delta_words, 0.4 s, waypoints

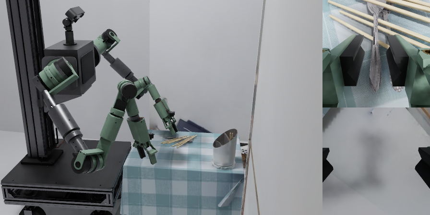R -52 725 1341, 27 96 -1, 53 -16 -83, 75. L 76 850 1929, 47 86 -19, -38 0 -93, 23. Camera 901, 0 34 94, 100 0 0

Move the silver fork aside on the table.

R tipaway 0 L left 5 down 32 away 3 tipaway 0 close 1
